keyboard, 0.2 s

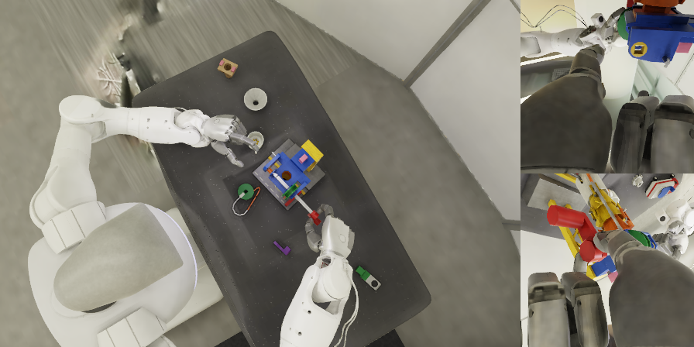R 151 1047 43, -30 87 39, -77 2 -64, 17, tips -45 -85 192, -44 -111 194, -23 -77 97, -4 -81 91, 15 -88 82. L -38 1040 219, 75 16 -64, 54 -71 46, 68, tips -53 60 200, -51 140 199, -21 75 100, -1 76 94, 18 83 84. Camera 1322, 0 99 16, 100 0 0

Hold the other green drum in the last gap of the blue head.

R> x17 L> a11 r1 w3 z3
